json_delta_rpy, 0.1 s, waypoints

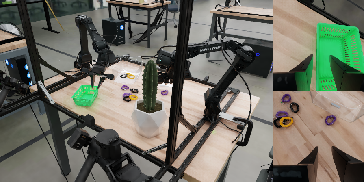R -22 -220 155, 35 45 -82, 80 -60 1, 24. L -198 150 87, -57 -13 -81, -46 87 18, 28. Camera -941 -711 695, 69 53 -50, 61 -80 0

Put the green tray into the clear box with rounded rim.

{"right": {"position": {"x": 0.3, "y": -0.2, "z": -0.7}, "rotation": {"roll": 0.2, "pitch": -0.2, "yaw": 0.4}, "grip": 0.30}, "left": {"position": {"x": -8.9, "y": -2.6, "z": -27.2}, "rotation": {"roll": 0.2, "pitch": -0.4, "yaw": 0.6}, "grip": 0.36}}
